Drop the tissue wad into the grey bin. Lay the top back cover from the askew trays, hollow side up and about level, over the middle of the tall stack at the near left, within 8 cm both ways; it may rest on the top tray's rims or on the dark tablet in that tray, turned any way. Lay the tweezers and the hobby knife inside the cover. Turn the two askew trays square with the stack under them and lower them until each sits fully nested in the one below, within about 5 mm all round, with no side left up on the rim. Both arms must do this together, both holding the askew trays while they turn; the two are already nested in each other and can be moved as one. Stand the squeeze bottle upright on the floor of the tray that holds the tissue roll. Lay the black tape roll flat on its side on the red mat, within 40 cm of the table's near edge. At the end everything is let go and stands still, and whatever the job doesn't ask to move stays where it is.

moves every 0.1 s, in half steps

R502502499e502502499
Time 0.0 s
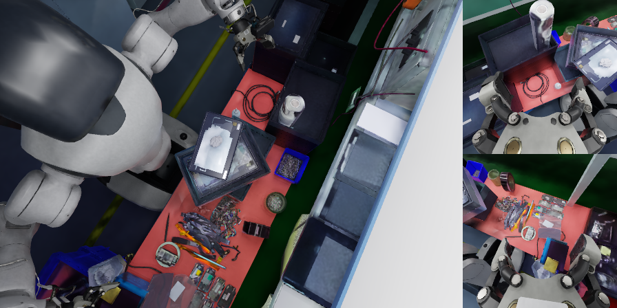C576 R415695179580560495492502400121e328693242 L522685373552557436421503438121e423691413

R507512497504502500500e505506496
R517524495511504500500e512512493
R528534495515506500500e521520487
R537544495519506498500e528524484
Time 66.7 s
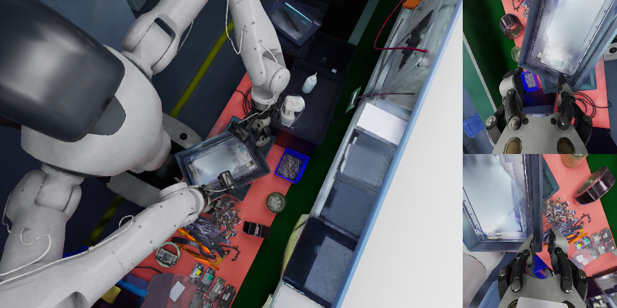C576 R480717258528595516544502410025e418606210 L510707309483586452438528573063e491621406

L386582585549556514500e520434430
L417558590544542512500e512446441
L443538576534528507500e507460456
L468520548519516505500e502476473
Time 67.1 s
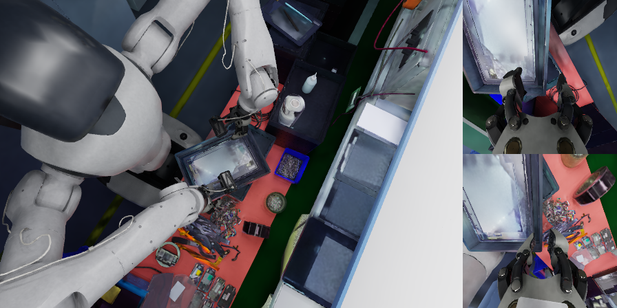C576 R480717258528595516544502410025e418606210 L494717325468593484459502591063e494611396

L487508521508506503500e500490489
L498502505
hold
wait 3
R497512499 L502512504500500500494
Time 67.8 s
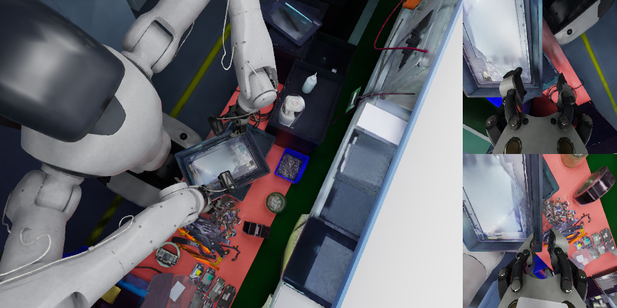C576 R480717258528595516544502410025e419606210 L494718327467593486461500592063e494610394

R497524499 L504522505500500500494
R495532498 L504528505500500500488e509484466
R496532500 L504526505500500500488e507474456
R497532499 L502528510504500500488
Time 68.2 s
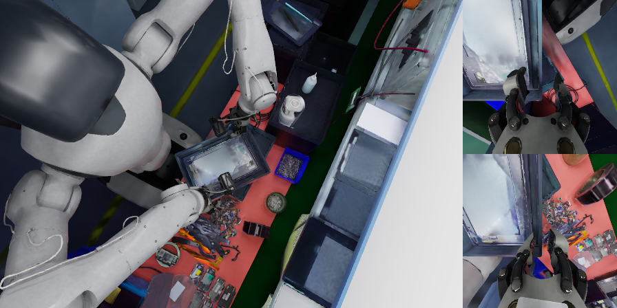C576 R480722258528595516544502410025e421609210 L494723328467593486461500592049e496608389

R497532499 L502528504503500501488
R497532499 L498530501500500500488
R498530501 L500528500500500500488e510496467
R498520501499500503494 L498516501500500500488e505490472
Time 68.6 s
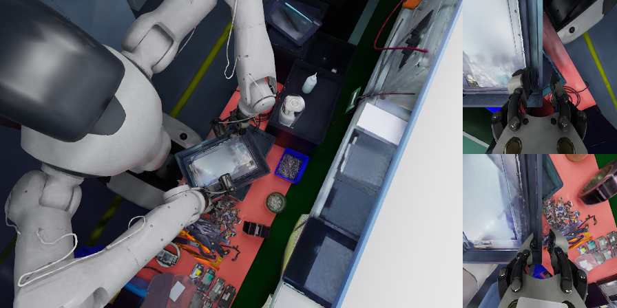C576 R480728258528595516544502410025e424611210 L495728328467593486461500592033e498608385

R498508501499500503494 L500506504502500499488
R498502501500500500488 L500500500500500500488
R498502501500500500488 L499500498500500500488
R498502501500500500490 L499500498500500500488
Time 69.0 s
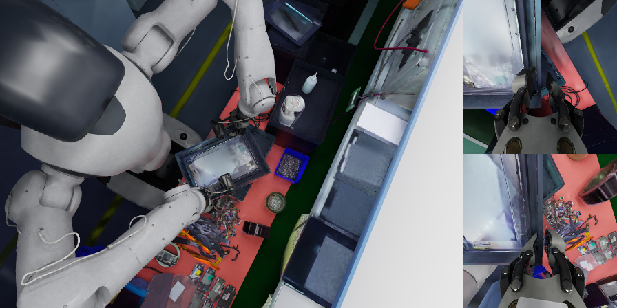C576 R480728258528595516544502410010e424612210 L494728328467593487461499592017e498608383

R500502500500500500493 L500500500500500500489
R500500500500500500495 L500500500500500500491
R499500498500500500495 L500500500500500500494
R499500498498500501495 L501500502500500500495
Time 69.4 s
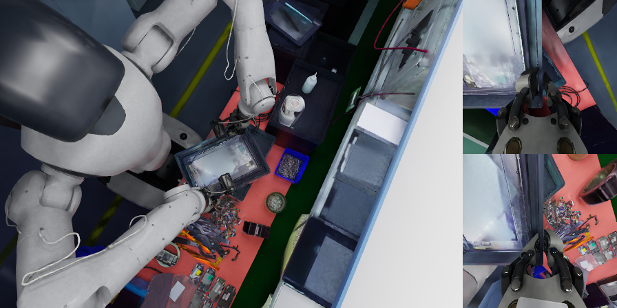C576 R480728258528595516544502410006e424612210 L495728328467593486461500592006e498608383

R499500498498500501495 L501500502500500500495
R499500498500500500504 L501500502500500500495
L501500502500500500495
R499498498 L501498502500500500504
R499496498 L500496500
R511496500500496500500 L500498504500496500500
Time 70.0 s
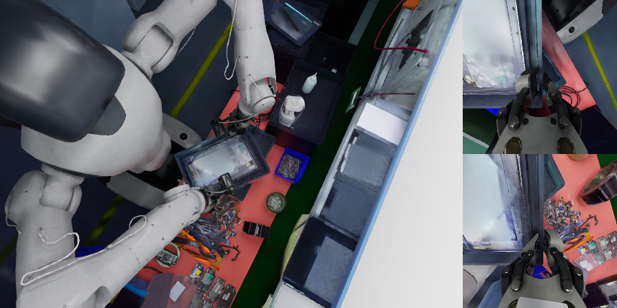C576 R480728258527595516545503411006e424612210 L494728328467593486460500592006e498607384

R521498504500492500500 L499500509500490500500e493488499
R528500505500490500500 L501500513500488500500e491486499
R527500508500490500500 L500500515502490499500
R527500506499490498500 L499500513502490499500
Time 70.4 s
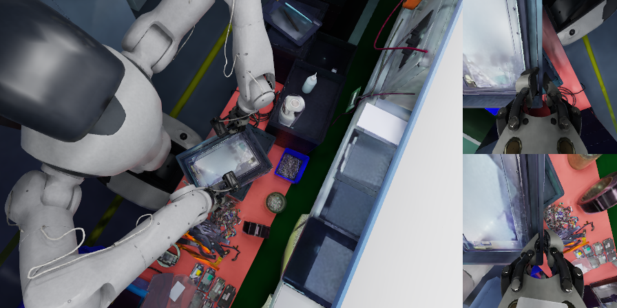C576 R484728259526595518551503414006e427612212 L494728329468593483454500589006e496606385

R528500505499488498500 L499500513502488499500
R529500507500488500500 L501502513500488500500
R529500507500490500500 L501502513500490500500
R529500507500490500500 L501502513502490499500
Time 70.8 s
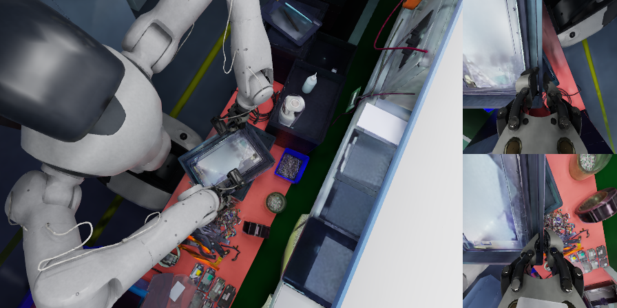C576 R490728261524595520558503418006e429613214 L494728331469593481447500585006e495605388

R529500507499490498500 L498500512502488499500
R529500507499490498500 L498500512500488500500
R527500508500488500500 L498502512500488500500
R529500507500488500500 L500502511500488500500e493494505
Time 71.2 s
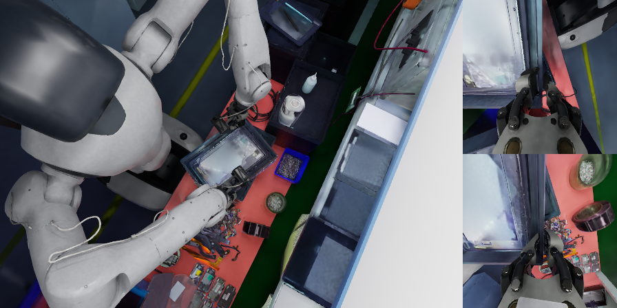C576 R495728262522595522564503423006e432615216 L493728333471593478440500580006e493605390

R530500509499490498500 L500502511502490499500e493492503
R530500509499490498500 L500500511502490499500
R528500510500490500500 L498500512500488500500
R530500509500490500500 L499502509500488500500
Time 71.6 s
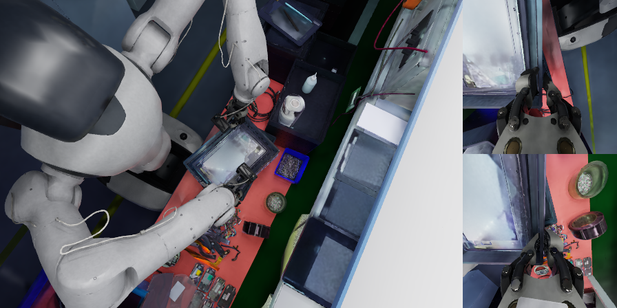C576 R500728264521595524569503428006e435617219 L493728334473593476434500575006e492604392

R530500509499490498500 L499502509502488499500
R530498509499488498500 L499502509502490499500
R531498511499488498500 L498502510500490500500
R531498511499490498500 L499502509500488500500
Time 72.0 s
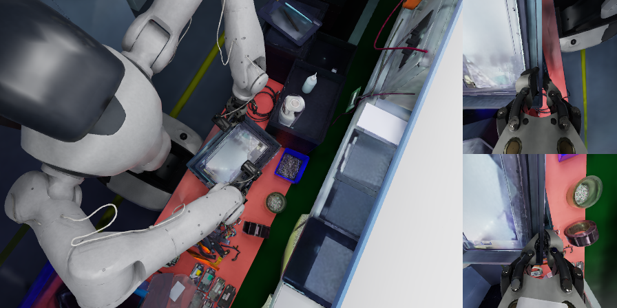C576 R505728266519595525575503434006e438619222 L493728335475593474429500570006e490604394

R529500512500490500500 L498502510500488500500
R529500512500490500500 L498502510502488499500
R531500513499490498500 L498502510503488501500
R531500513501488497500 L499502509503488501500
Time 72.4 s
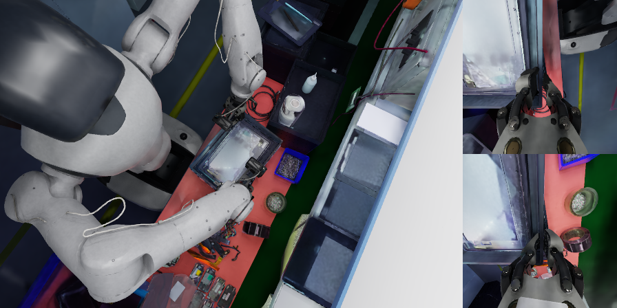C576 R510728268517595526580503440006e441621225 L493728336477593472423500564006e489603395

R530498513501488497500 L499502509500490500500
R526498511499488498500 L493502505500488500500
R523500508500488500500 L486502502502486499500
R520500507500486500500 L482500499502486499500
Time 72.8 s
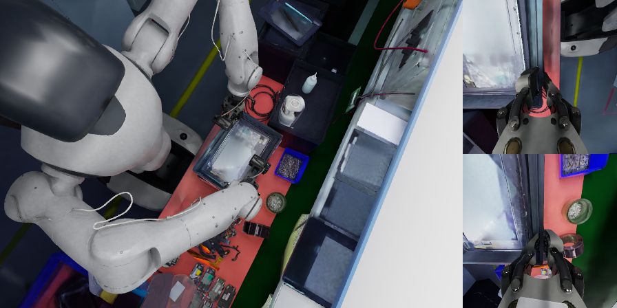C576 R515728270514595528585503447006e444624227 L491728336480593470418500557006e487602397

R518500507500486500500 L481500497500486500500
R514498507499490498500 L482500499501490502500
R509498505499494498500 L486502502501492502500
R505498507501494497500 L486502502501494502500
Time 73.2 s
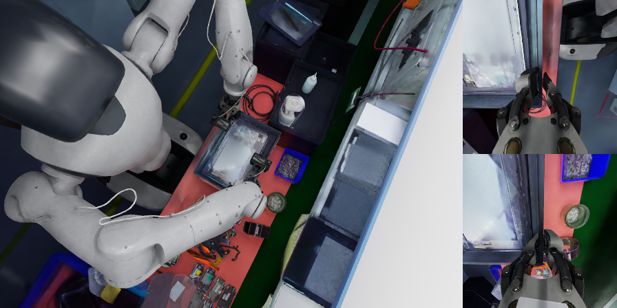C576 R517728271513595529588502453006e445626229 L489728336481593469414500552006e486602397

R505500507502494499500 L484500503501494502500
R503504503501496502500 L490500502
R504508500502500504500 L496500502504498505500
R504510498502500506500 L500502500505500507500
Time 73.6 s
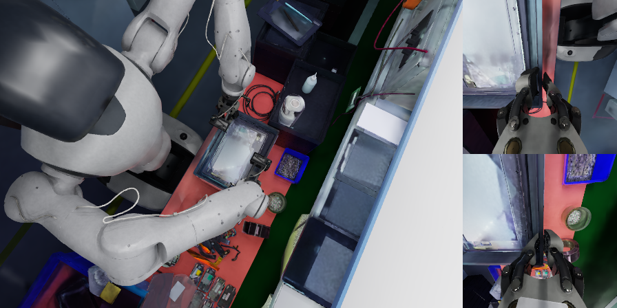C576 R517729272510595530589505455006e446627230 L487728336480593470413497550006e486602397

R503512497502502506500 L503502501504502505500
R507508495 L506502499
R508502494 L507500497
R509500492 L508500494
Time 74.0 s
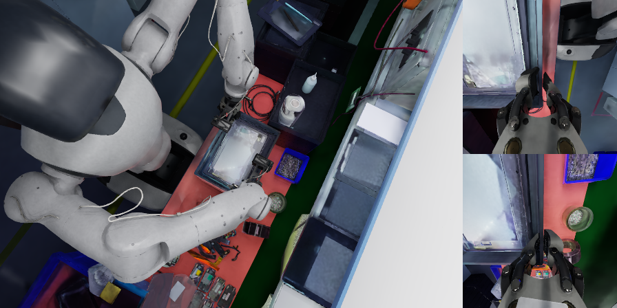C576 R518730271509595531589507454006e447630230 L489728336478593471414496550006e487602396

R509500492 L508500494
R506500493 L506502498
R506500493500502500500 L506502498500502500500
R508500492 L507500497
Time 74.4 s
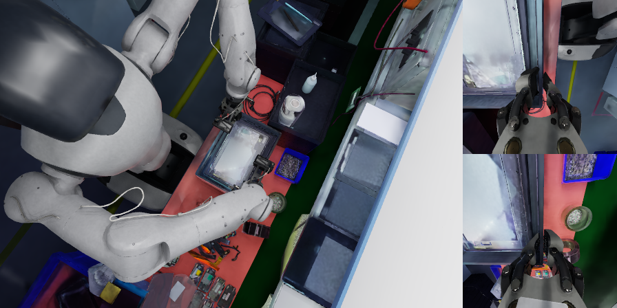C576 R518730270508595531588507454006e447630230 L490728335478593471414495551006e488602395

R508500492 L507500497
R505500496498502496500 L502504499
R499500498 L498506501499500498500
R497500499 L496506502
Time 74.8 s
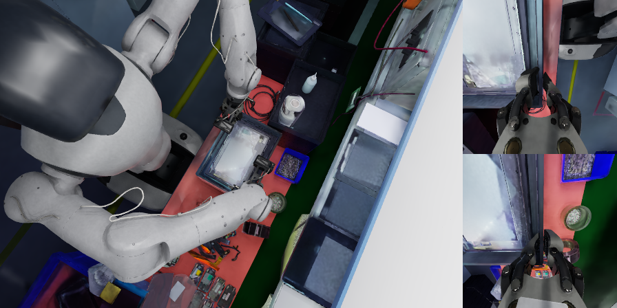C576 R518731270510595530588506453006e447630230 L490728335478593471414496551006e488603395

L496504502
R500498500498500496500 L496504502499500498500
R498498501 L494506502
R497498499 L494508502497500499500
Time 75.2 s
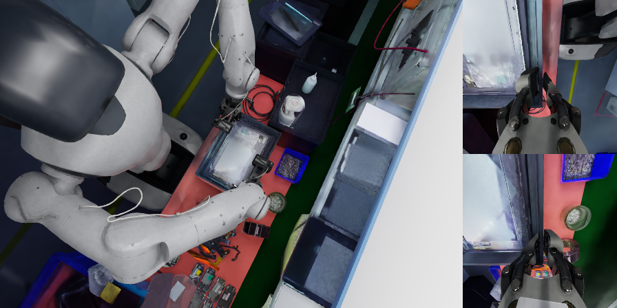C576 R518731270511595530588505453006e446629230 L490729335480593471414497552006e488603396

R499500498 L496506502
R499500498498502496500 L494506502
R497500499 L494506502499500498500
R496500500 L493508503
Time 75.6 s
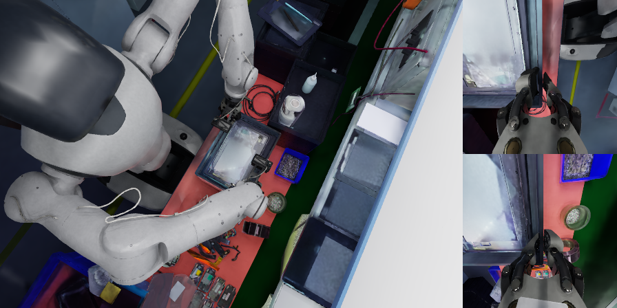C576 R518731271513595529588503452006e446628230 L490730336481593469414499552006e488604397

L493504503
L494502502
L496502502
L496502502
L496502502
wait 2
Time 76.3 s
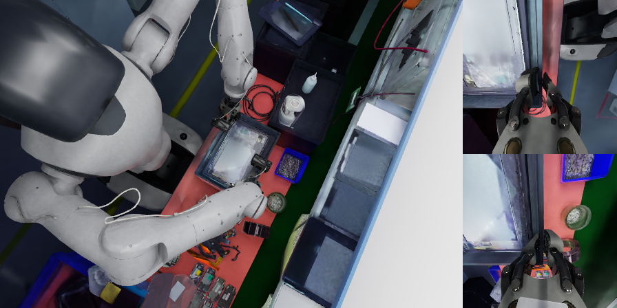C576 R517731271513595529588503452006e446628229 L489731336481593469414500552006e489604397

R500500500499500498520 L498500501500500500520
R500500500499500498520 L498500501500500500520
R499500503500500500514 L500500500499500498515
R499498507 L505498496
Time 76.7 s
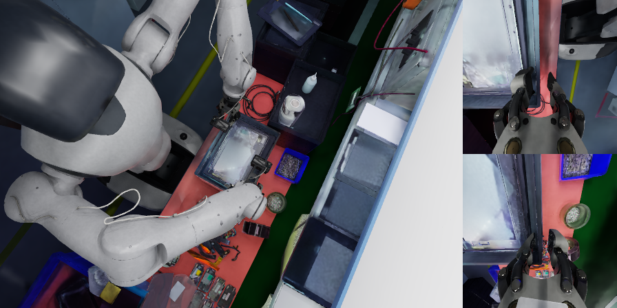C576 R517731270513595528588502452025e446628229 L488731336481593470414499552025e489604397

R501498506 L503498497
R500500504 L505498496
R500500504 L503498497
R499488503500498500525 L502488499500500500521
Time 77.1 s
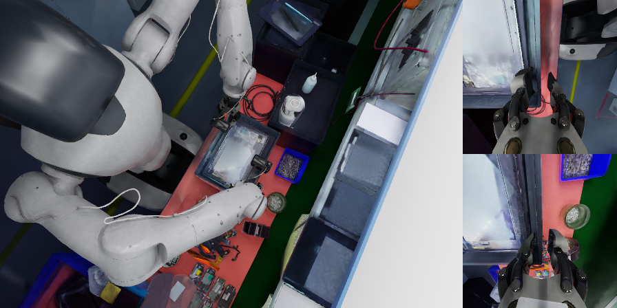C576 R517731270513595528588502452029e445627229 L489731336481593470414499552028e488604397

R499476503500498500525 L502476499500500500521
R500468500500500500516 L500470500500500500514
R501468497 L500470500
R503480497 L501482502
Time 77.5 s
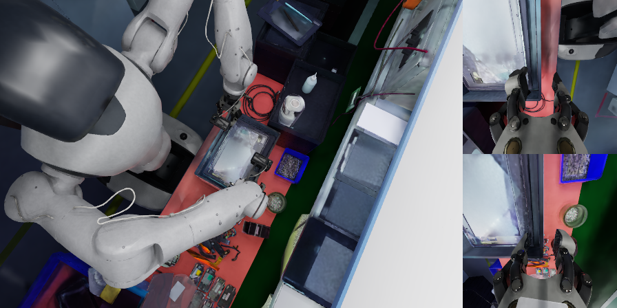C576 R517726271513595528588502453049e444624229 L489725336481593469414500552045e484600397

R501480497502500499524 L501480502500500500521
R501474497502500499524 L498476501500500500521
R503468497500502500516 L500470500500500500514
R501468497 L500470500
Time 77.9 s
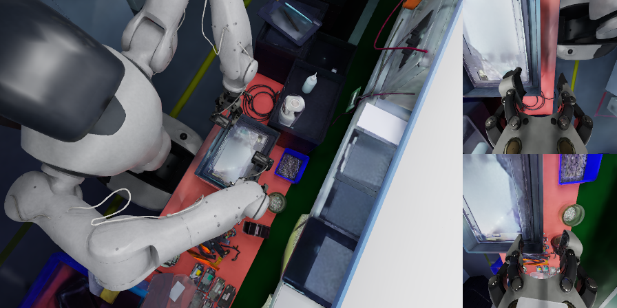C576 R517721271513595529588503452073e443622229 L489720336481593470414499552065e481597397

R501480497 L502482499
R501490497 L500494500
hold
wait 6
R503500501504506498500e497496497
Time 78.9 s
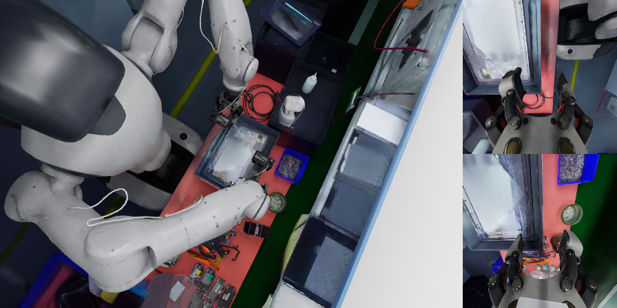C576 R517719271513595529587503452073e442620228 L489719336481593470414499551065e479595397

R506498499511522495500e491484495
R513496484518542492500e483472492
R518496462519554490500e478466490
R518496446512552488500e478468490
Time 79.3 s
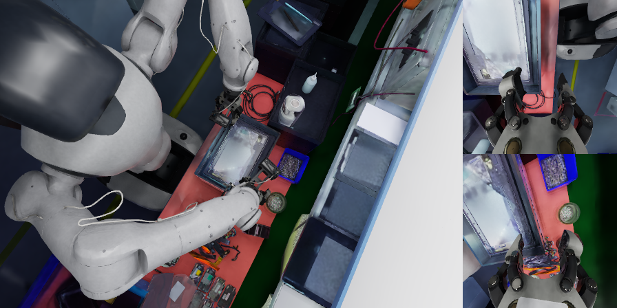C576 R520718268529589535569506428073e440616227 L489719336481593470414499552065e479595397

R511498454505534491500e484478494
R503498477501514497500e492490497
R501500491
hold
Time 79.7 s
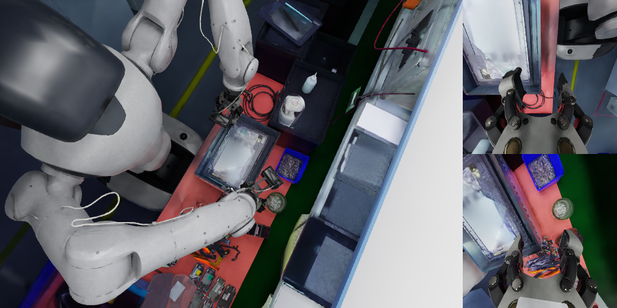C576 R521718264534588533562505421073e438614226 L489719336481593470414499552065e479595397

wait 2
R505506496502508499500e502502499
R513518486509526496500e502508495
R517540464513548495500e504516490
R512562432513564495500e505522487
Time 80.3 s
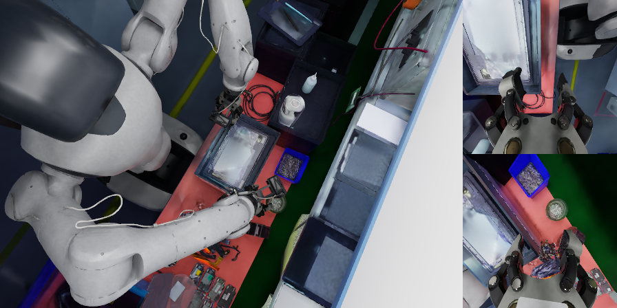C576 R525722259546584529540509409073e438616225 L489719336481593470414499552065e479595397

R499576400507574495500e506526484
R477584375495576498500e506526484
R456580371488568503500e505526487
R447566390487552505500e504520490
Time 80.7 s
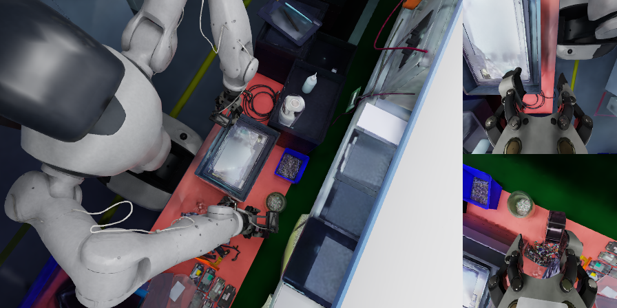C576 R520736235556583499491505401073e439620223 L489719336481593470414499552065e479595397

R459542428489532505500e503514492
R479520472494512502500e501508497
R494508496
R497504499
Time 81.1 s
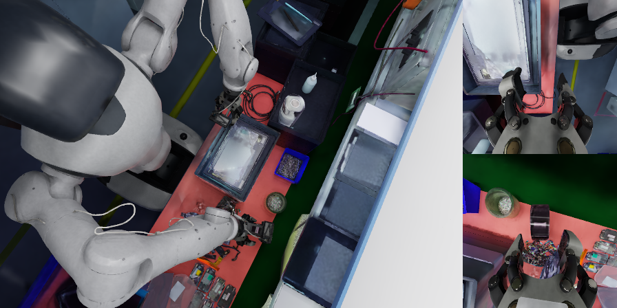C576 R516739228554583491481501402073e440621222 L489719336481593470414499552065e479595397

R498504501
R498504501
R498504501
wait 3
R503512501
R505522502
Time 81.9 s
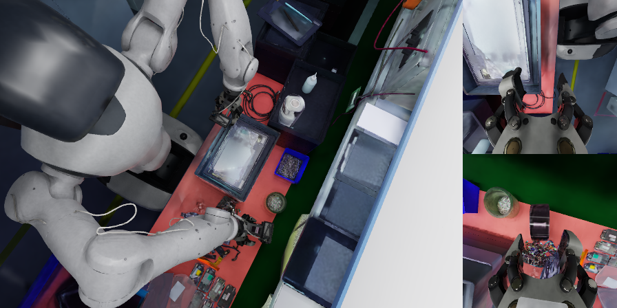C576 R516741228554583491481501402073e440623222 L489719336481593470414499552065e479595397

R505530502
R506530504
R505522502
R503524503
